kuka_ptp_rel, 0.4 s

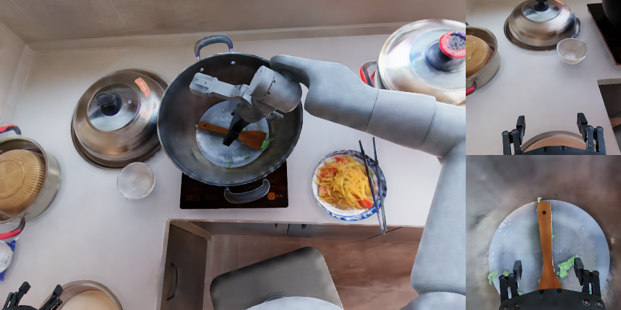R joints 87 40 -90 -90 84 58 6, 510 -64 122, 28 38 -88, 80 -60 -1, 70. L joints 59 33 -79 -126 -41 42 -61, 259 425 208, 76 -31 -57, -37 -93 1, 70. Camera 146 -56 874, 36 1 -93, -31 -94 -13

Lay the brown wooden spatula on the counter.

R: PTP_REL {A1 0.81, A2 -0.72, A3 -3.20, A4 0.49, A5 1.38, A6 -2.48, A7 -0.95}
R: GRIP(39.0)
